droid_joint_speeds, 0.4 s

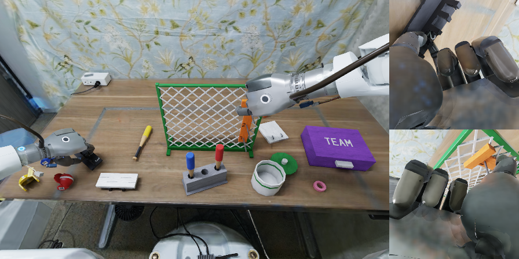R joints -47 -68 4 -139 -80 60 6, 457 -142 277, 83 -8 -55, -7 -100 4, 70, tips -62 -121 237, -63 -207 238, -22 -139 139, -2 -145 134, 13 -153 126. L joints 76 65 -6 -84 80 -35 30, 453 443 35, 34 19 -92, 83 -52 20, 1, tips -45 165 212, -47 176 213, -21 151 135, -3 156 125, 14 163 110. Camera 24 20 630, 69 2 -73, 1 -100 -2

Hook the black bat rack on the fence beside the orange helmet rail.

[0.00, 0.00, 0.00, 0.00, 0.00, 0.00, 0.00, 0.24, 0.000, 0.000, 0.000, 0.000, 0.000, 0.000, 0.000, 0.000, 0.000, 0.000, 0.000, 0.000, 0.000, 0.000, 0.000, 0.34, 0.13, -0.51, -0.24, -0.28, -0.17, -0.22, 1.00, 0.000, 0.000, 0.000, 0.000, 0.000, 0.000, 0.000, 0.000, 0.000, 0.000, 0.000, 0.000, 0.000, 0.000, 0.000]
